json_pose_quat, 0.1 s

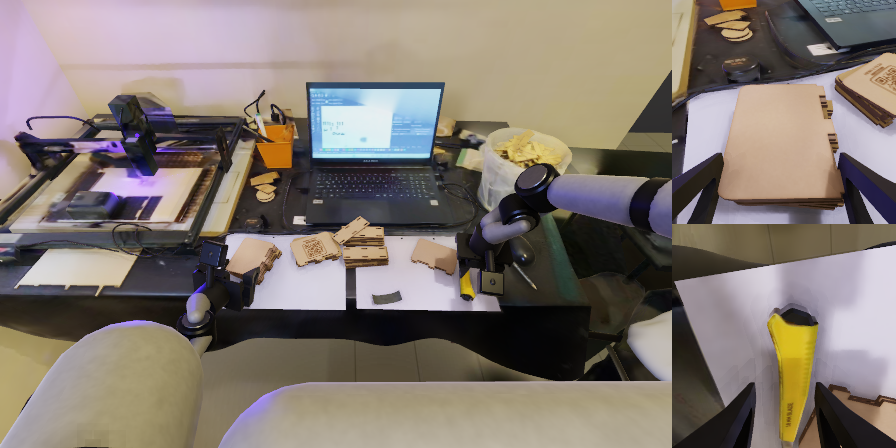R 485 -231 30, -1 0 -100, 18 98 0, 37. L 492 265 46, 90 -28 -34, -30 -96 0, 71. Base. Camera 63 60 624, 70 0 -72, 0 -100 0
{"right": {"position": [0.485, -0.231, 0.030], "rotation": [0.005, -0.089, -0.996, 0.000], "gripper": 0.037}, "left": {"position": [0.492, 0.265, 0.046], "rotation": [0.084, 0.810, -0.123, 0.567], "gripper": 0.071}, "base": [0.000, 0.000, 0.000]}

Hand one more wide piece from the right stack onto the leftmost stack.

{"right": {"position": [0.484, -0.230, 0.025], "rotation": [0.002, -0.094, -0.996, 0.000], "gripper": 0.038}, "left": {"position": [0.492, 0.266, 0.044], "gripper": 0.065}}
